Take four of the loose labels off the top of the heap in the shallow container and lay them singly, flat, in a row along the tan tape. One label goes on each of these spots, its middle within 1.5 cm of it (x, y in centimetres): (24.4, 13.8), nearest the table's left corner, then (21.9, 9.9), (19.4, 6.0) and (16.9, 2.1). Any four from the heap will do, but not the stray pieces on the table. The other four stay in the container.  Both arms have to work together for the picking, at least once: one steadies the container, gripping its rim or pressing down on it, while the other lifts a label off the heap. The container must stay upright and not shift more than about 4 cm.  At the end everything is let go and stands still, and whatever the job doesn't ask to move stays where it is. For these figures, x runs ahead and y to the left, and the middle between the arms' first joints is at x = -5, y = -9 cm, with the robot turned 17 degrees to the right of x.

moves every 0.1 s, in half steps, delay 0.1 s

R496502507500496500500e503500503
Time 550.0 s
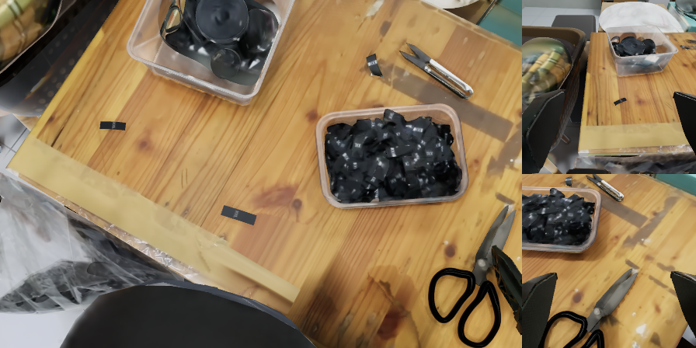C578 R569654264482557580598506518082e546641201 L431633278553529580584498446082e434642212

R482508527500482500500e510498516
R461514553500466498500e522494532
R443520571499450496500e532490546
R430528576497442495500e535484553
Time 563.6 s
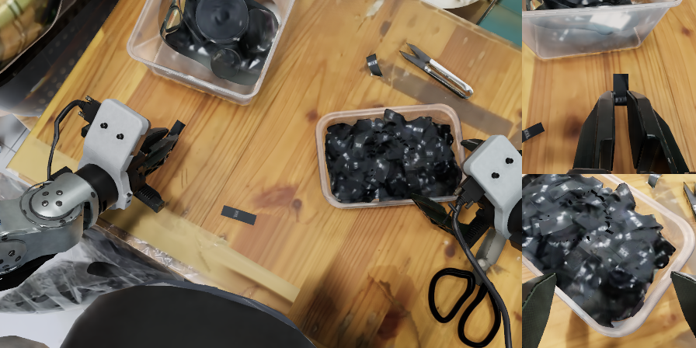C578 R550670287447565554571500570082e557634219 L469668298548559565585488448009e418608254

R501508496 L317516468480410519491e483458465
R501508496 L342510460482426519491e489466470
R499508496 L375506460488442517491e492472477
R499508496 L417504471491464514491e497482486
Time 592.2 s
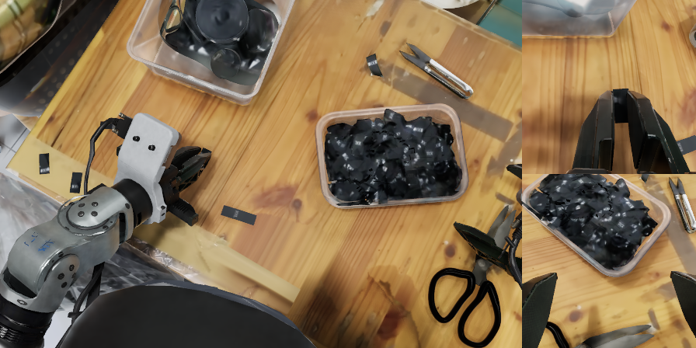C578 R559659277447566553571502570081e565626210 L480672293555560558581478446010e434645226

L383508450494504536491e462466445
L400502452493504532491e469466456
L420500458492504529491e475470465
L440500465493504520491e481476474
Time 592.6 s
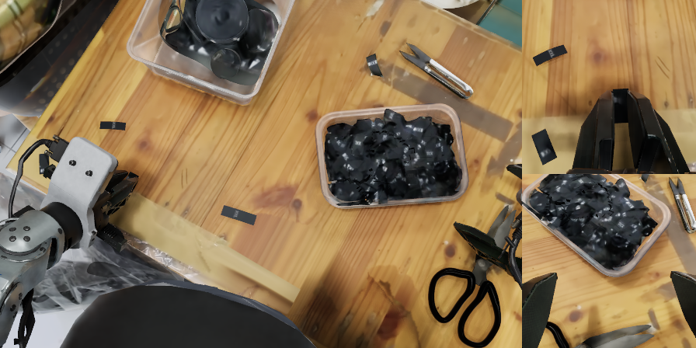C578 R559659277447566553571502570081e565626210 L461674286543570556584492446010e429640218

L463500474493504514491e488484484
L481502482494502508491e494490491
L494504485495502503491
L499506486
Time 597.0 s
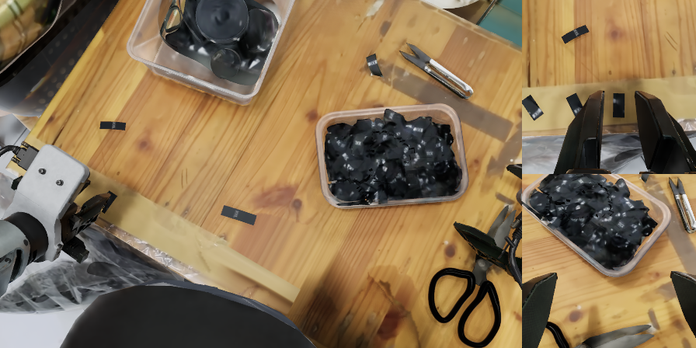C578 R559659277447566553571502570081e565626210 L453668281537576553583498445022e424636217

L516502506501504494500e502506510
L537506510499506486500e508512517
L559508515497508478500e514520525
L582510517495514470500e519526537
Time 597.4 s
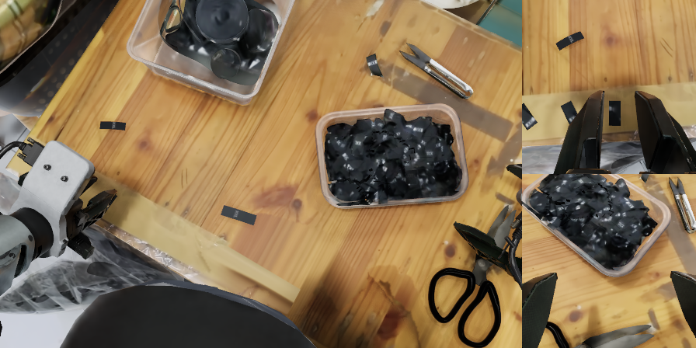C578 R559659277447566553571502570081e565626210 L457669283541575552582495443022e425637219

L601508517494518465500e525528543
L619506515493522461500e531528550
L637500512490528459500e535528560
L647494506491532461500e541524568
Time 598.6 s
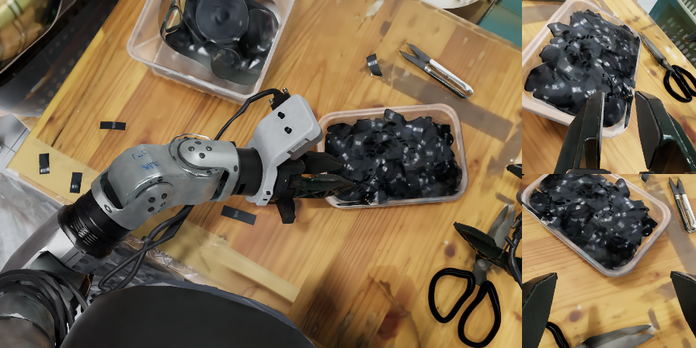C578 R559659277447566553571502570081e565626210 L526661283589545503524457413022e449642255

L584504463512536516500e564450563
L569508477517530519500e563444555
L554512493520524522500e559440548
L539512509524518523500e554438538
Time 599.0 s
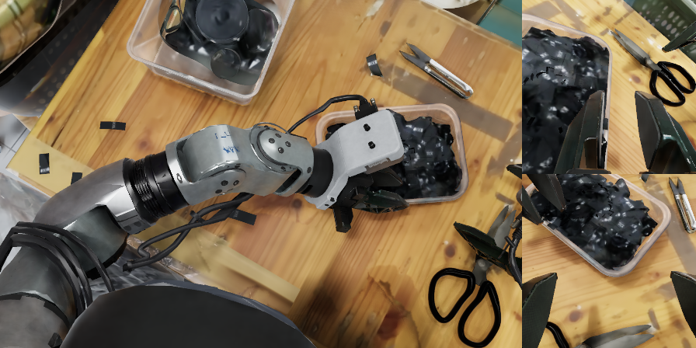C578 R559659277447566553571502570081e565626210 L539661278585552490510465407022e458634266

L530508524528512522500e549438532
L522502534529508520500e543442525
L516496541529504518500e537446518
L513490544528502514500e532452513
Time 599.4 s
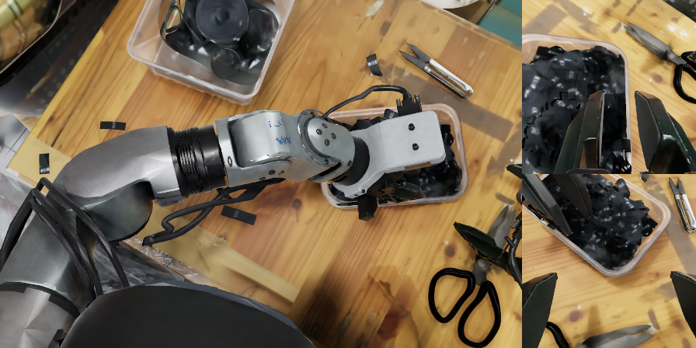C578 R559659277447566553571502570081e565626210 L545663282576565492506481402022e467624272

L510486543525500510500e527458508
L511484536520500506500e520466506
L508484525515500503500e515476503
L510484514508500500500e509486502
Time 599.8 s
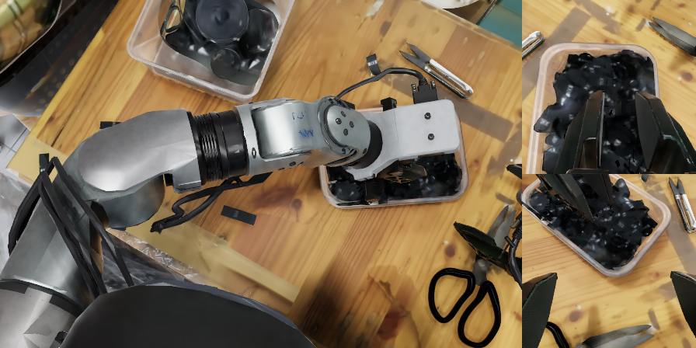C578 R559659277447566553571502570081e565626210 L546663288570571501506495400022e471617273

L508482508
L508482508
L510480506
L510480508506502499500
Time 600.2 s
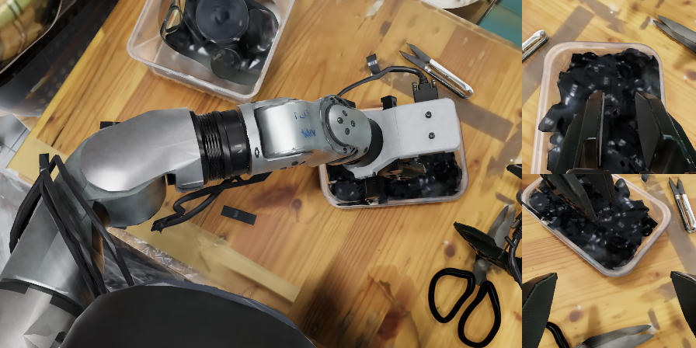C578 R559659277447566553571502570081e565626210 L546664289570572502506496400022e472617273

L510480506
L507486504
L502494501
L502496501
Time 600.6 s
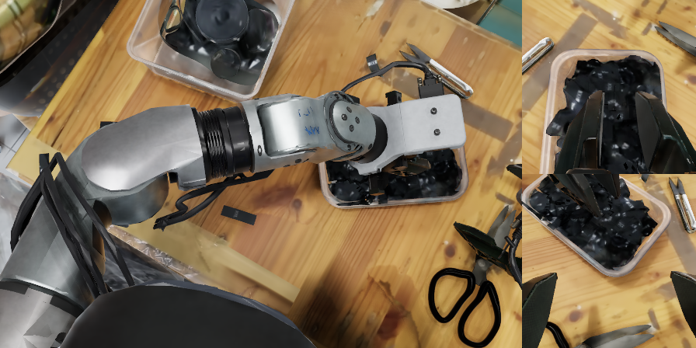C578 R559659277447566553571502570081e565626210 L546662290570571503506498400022e472616274

hold
hold
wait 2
L501510498500500500494
L501522498500500500494
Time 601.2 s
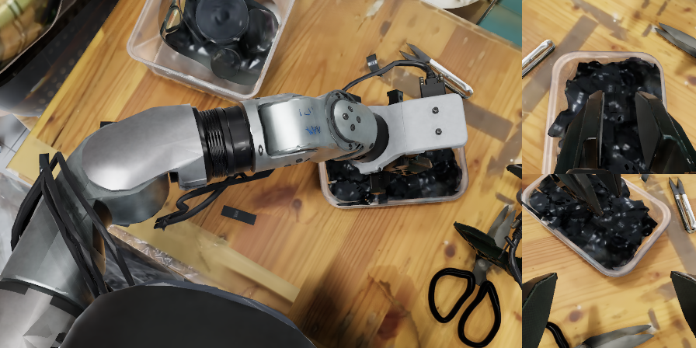C578 R559659277447566553571502570081e565626210 L547661290570571503506499400022e473616274

L499530496
L495532497
L497528497
L499526496
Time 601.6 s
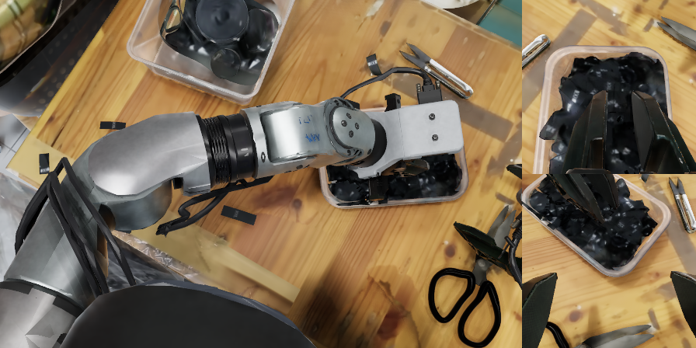C578 R559659277447566553571502570081e565626210 L547665289570571504506499400017e473618273

L497522497
L498520499
L497520497
L498518499
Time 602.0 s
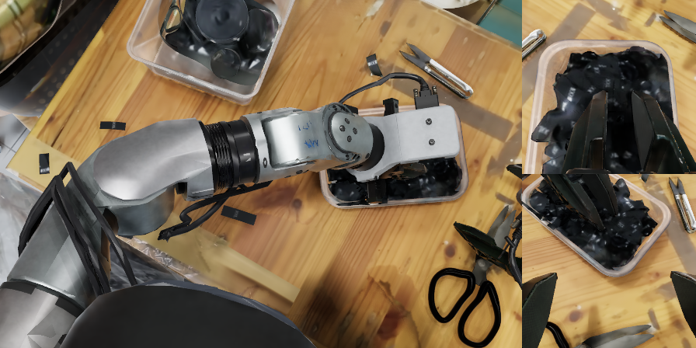C578 R559659277447566553571502570081e565626210 L547668289570571504506499400017e474619272

L497512497
L498508499
L495508497498502500482
L495508497498502500482
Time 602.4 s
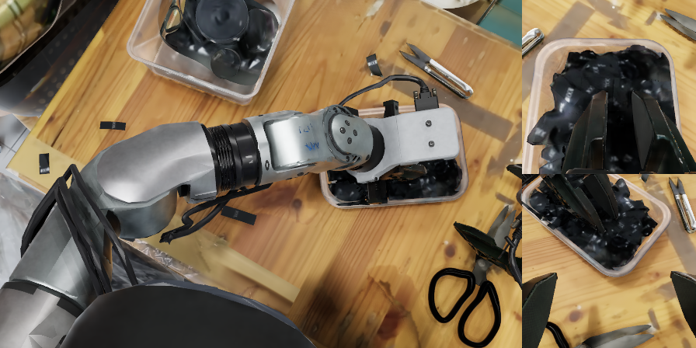C578 R559659277447566553571502570081e565626210 L547669289571571504506499400017e474620271

L495508497498500500491
L496506499500500502491
L496506499500500502491
L498492499
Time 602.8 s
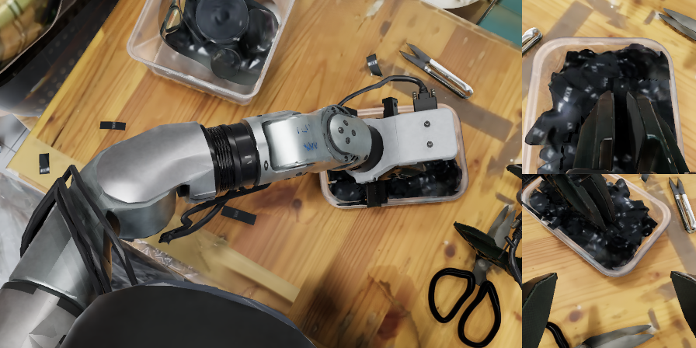C578 R559659277447566553571502570081e565626210 L547669289571570503505499400009e474620271

L498480499
L500468498
L506460499
L508468498
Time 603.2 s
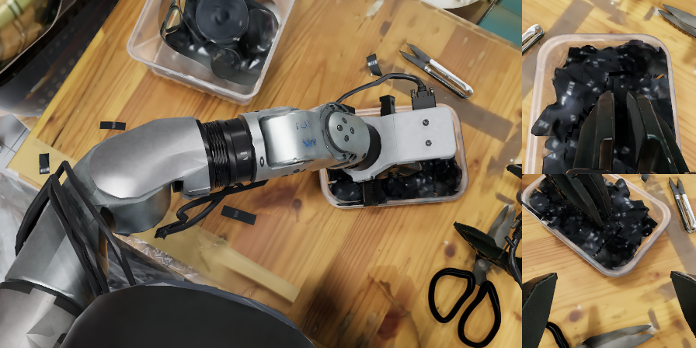C578 R559659277447566553571502570081e565626210 L546667289569572503505499400009e473619272

L506482499
L506488501
L506488501
L506488501
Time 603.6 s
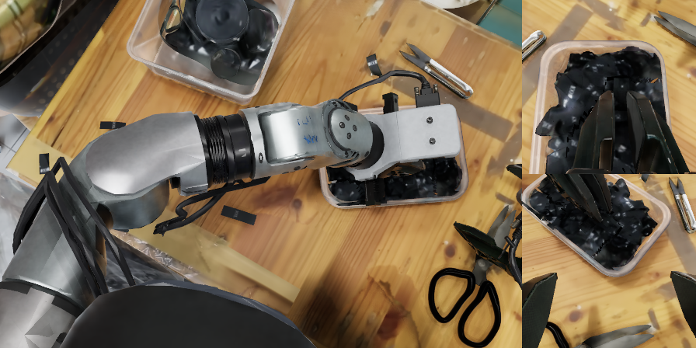C578 R559659277447566553571502570081e565626210 L546665289569572502505499400009e473618273

L506488501
L504492501
L502494501
L502496501
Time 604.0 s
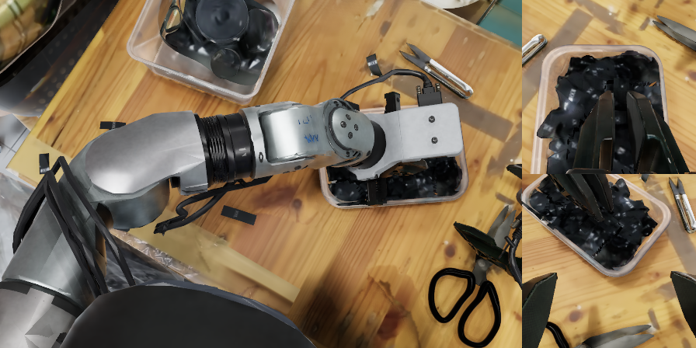C578 R559659277447566553571502570081e565626210 L547664289570571502505499400009e473617273

hold
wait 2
L501500498498500499491e498502500
L502500489495502495491e496510499
L503500479489504490491e489520496
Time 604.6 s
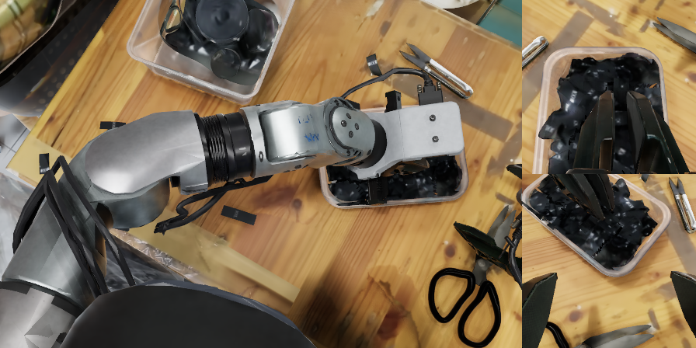C578 R559659277447566553571502570081e565626210 L547664289570571503505499400009e473617273

L503502468484508485491e482530494
L504496464480510478491e477538491
L502488465479510472491e470544487
L496480466480508468491e465550482
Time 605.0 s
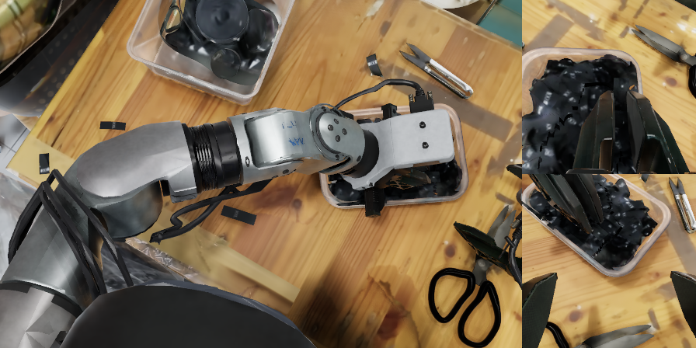C578 R559659277447566553571502570081e565626210 L547664283577563492501487401009e469623271

L489474472481506465491e459554475
L479470482485504463491e455556468
L468468495489500462491e451556460
L450472508494496465491e448556453
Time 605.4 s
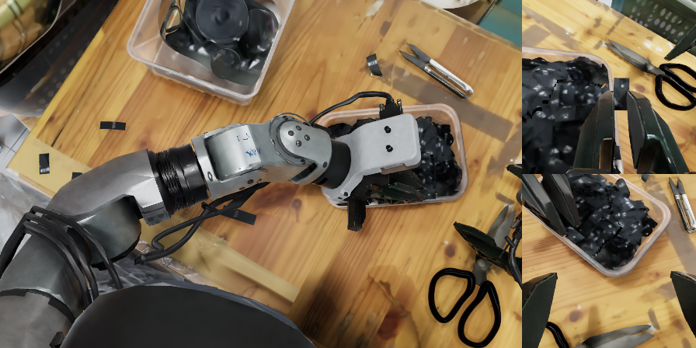C578 R559659277447566553571502570081e565626210 L545662279586548484496474403009e463631268

L434478518501492469491e446552445
L417486524506488474491e442546438
L401498526512484483491e440540432
L388510523517484492491e441532426
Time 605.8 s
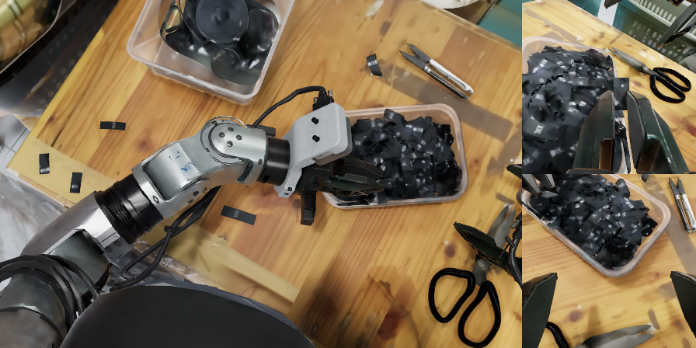C578 R559659277447566553571502570081e565626210 L531660282595529489498471404009e452642256

L377520517519484504491e443524423
L367530509522484513491e442514421
L357536497522486522491e444506419
L357538485520490530491e448498420
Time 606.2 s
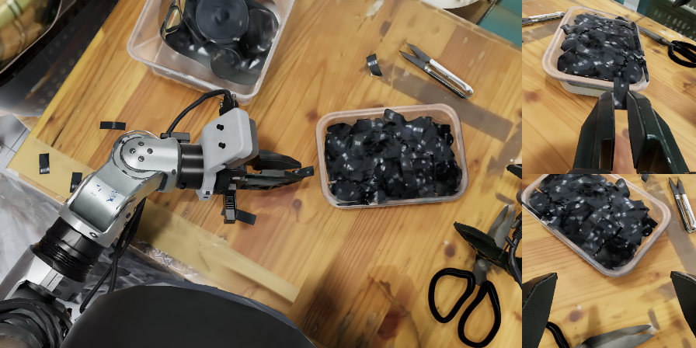C578 R559659277447566553571502570081e565626210 L508665285595532503510480403009e441646243

L359536476517492537491e453490425
L365534469514494542491e457484430
L372530463508498543491e462480435
L385526460506500542491e468478444
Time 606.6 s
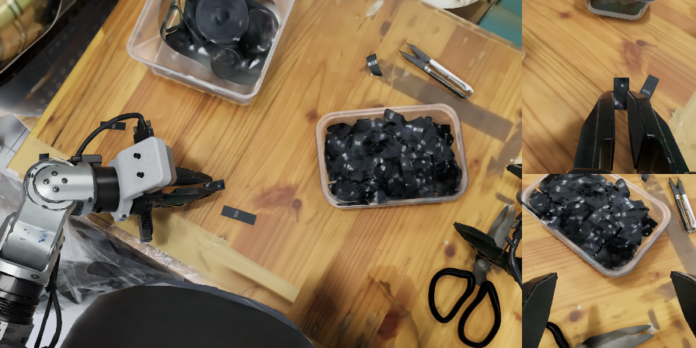C578 R559659277447566553571502570081e565626210 L483672282586550512519491402009e433644230

L398520459503502538491e474478451
L416516460500502535491e478480458
L437510468498502527491e482482469
L461508474498502519491e489488478
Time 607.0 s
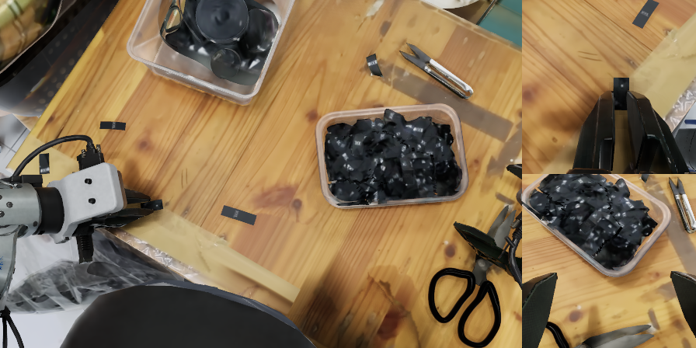C578 R559659277447566553571502570081e565626210 L467675277573567514521498402009e429641222

L479508480496502509491e493492487
L492506483497504505491
L496508482495504503491
L496508482495502503491
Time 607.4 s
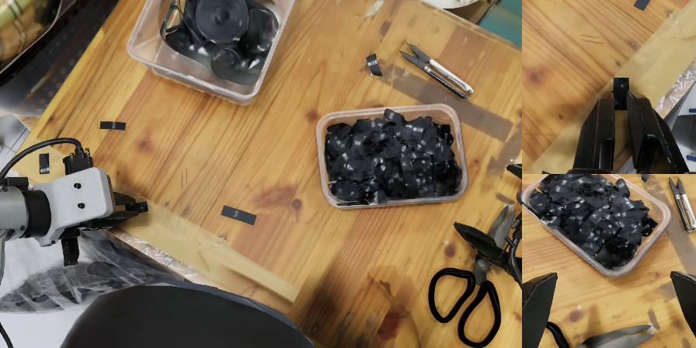C578 R559659277447566553571502570081e565626210 L463675276570570515521500402009e428640221

L496508482495502503491
L496508484495502503491
L499506488
L500504492
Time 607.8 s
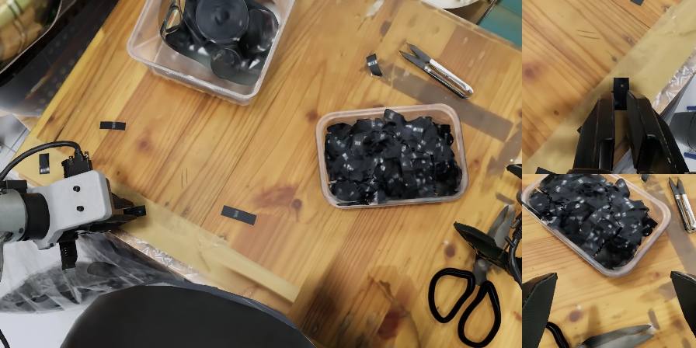C578 R559659277447566553571502570081e565626210 L463675275569571514520499402009e428640221

L501502496
hold
hold
hold
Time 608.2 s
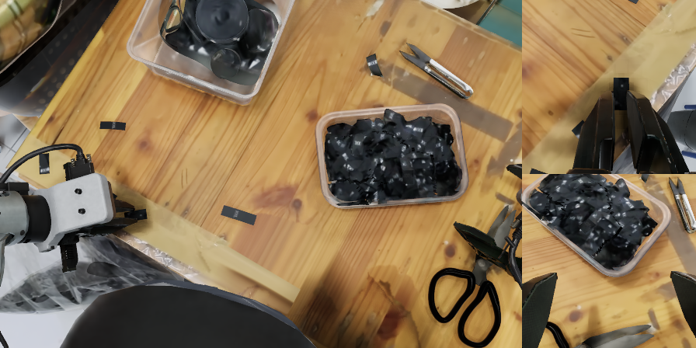C578 R559659277447566553571502570081e565626210 L463676274569571513520498402009e427640220

hold
L500508500
L500516500
L498518500
L500518500
L500510500500498498514
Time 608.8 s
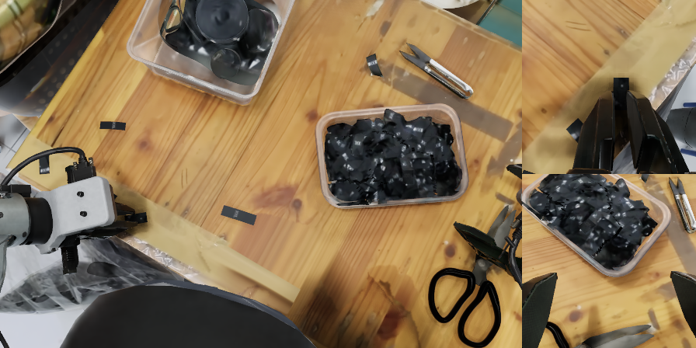C578 R559659277447566553571502570081e565626210 L463678274569572512519498402009e428640220

L500506500500498498514e492494502
L500502502502498500511e492494502
hold
L504500501
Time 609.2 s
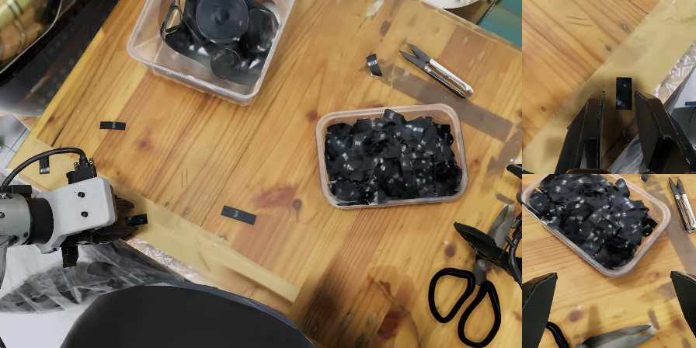C578 R559659277447566553571502570081e565626210 L462679274568572512519498402022e427639220

L504498501
hold
L502486500500500498526
L502476500500500498526
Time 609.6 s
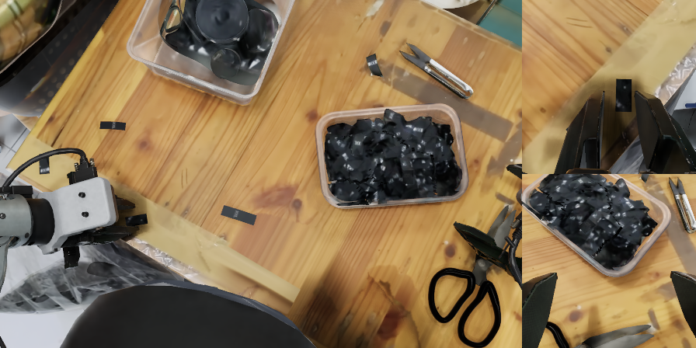C578 R559659277447566553571502570081e565626210 L463679274569572513520498402022e427639220

L498476500500500500515
L490480494500500500535
L486484485499500502533
L483484481500500502520e481478482
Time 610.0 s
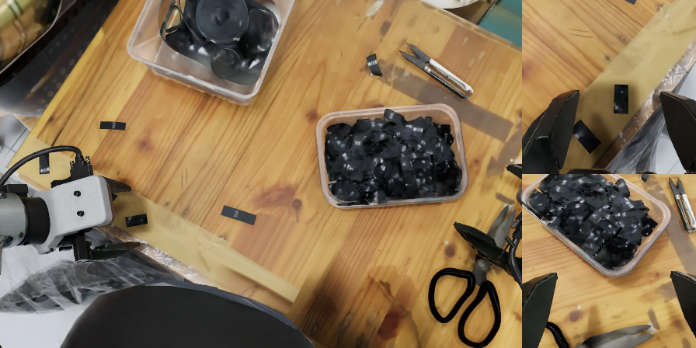C578 R559659277447566553571502570081e565626210 L463676274569571513520498402061e426639220

L486484485e482476484
L488486486
L491486490
L490490492
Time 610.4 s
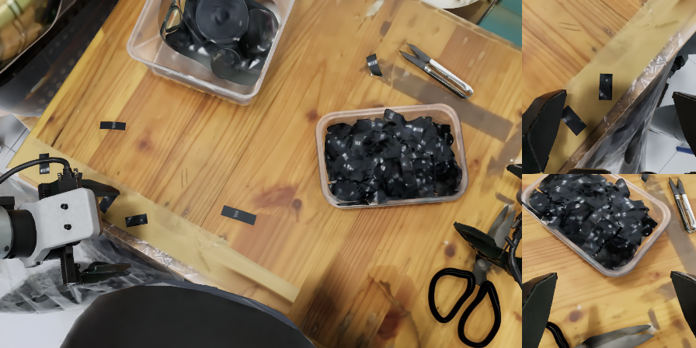C578 R559659277447566553571502570081e565626210 L460673269569571512519498402080e423635216

L490490494
L490492492
L491492490
L492492492e488482493
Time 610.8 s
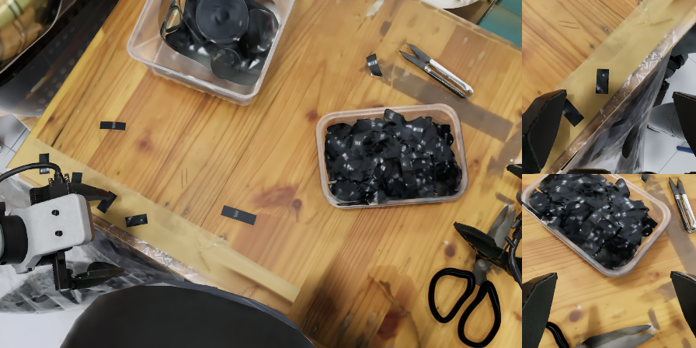C578 R559659277447566553571502570081e565626210 L459672268569571513520499402080e423634214

L492492494e488482495
L492494494
L494494493
L492494494
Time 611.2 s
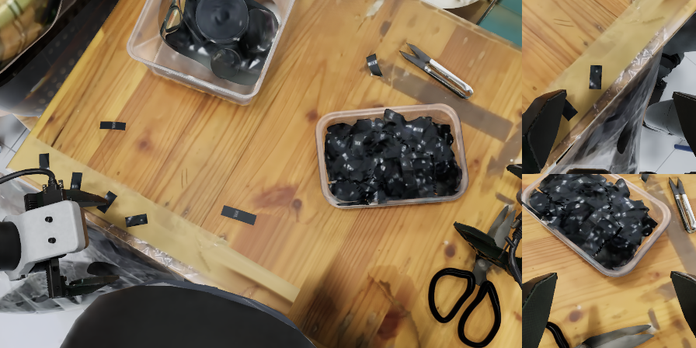C578 R559659277447566553571502570081e565626210 L458671266569571512519498402080e421631213

L492492494
L492494494
L492494494
L492494492
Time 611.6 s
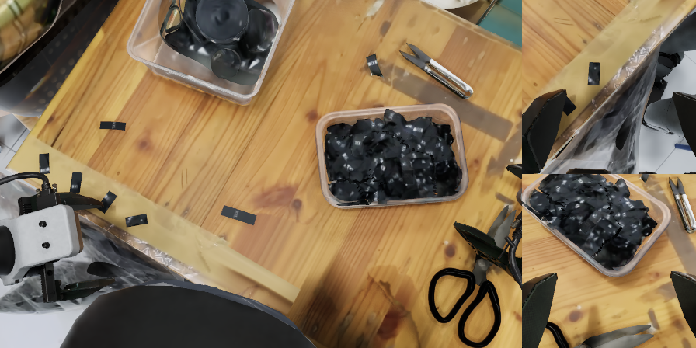C578 R559659277447566553571502570081e565626210 L457670265569571513520499402080e421630212

L492494492e492484494
L492494494e490484494
L495496497
hold
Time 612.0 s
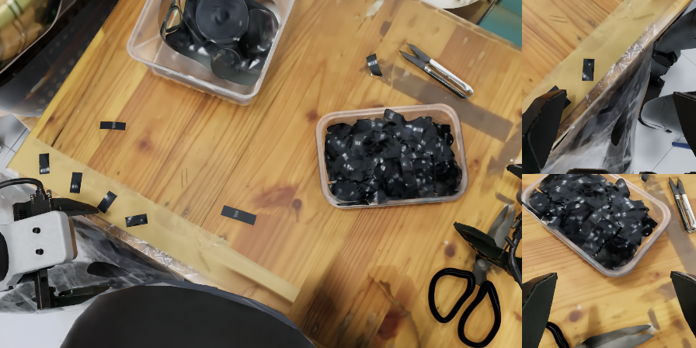C578 R559659277447566553571502570081e565626210 L456669264569571512519498402080e420628210

hold
hold
hold
hold
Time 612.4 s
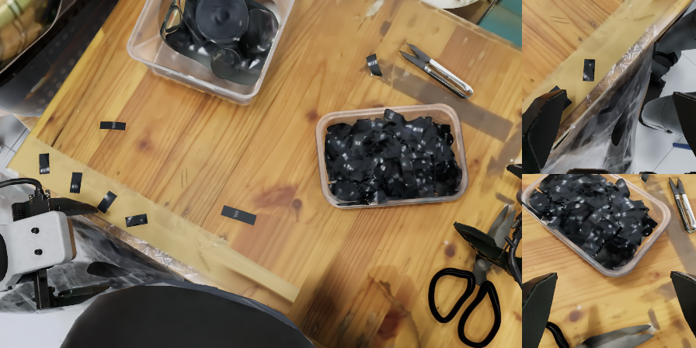C578 R559659277447566553571502570081e565626210 L456669264569571513520498402080e420628210

hold
hold
hold
hold
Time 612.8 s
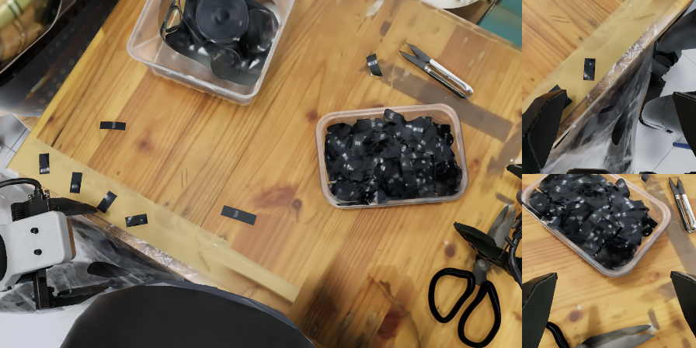C578 R559659277447566553571502570081e565626210 L456669264569571513520499402080e420628210

hold
hold
hold
hold
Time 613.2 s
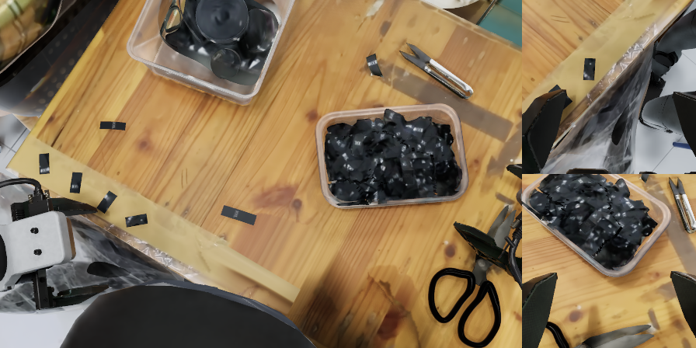C578 R559659277447566553571502570081e565626210 L456669264569571513520499402080e420628210

hold
hold
hold
hold
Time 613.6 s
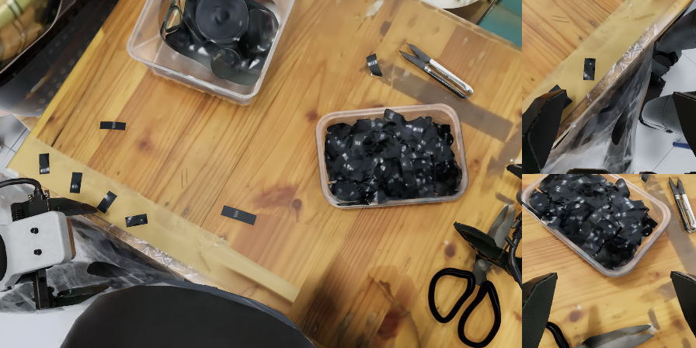C578 R559659277447566553571502570081e565626210 L456669264569571513520499402080e420628210

done
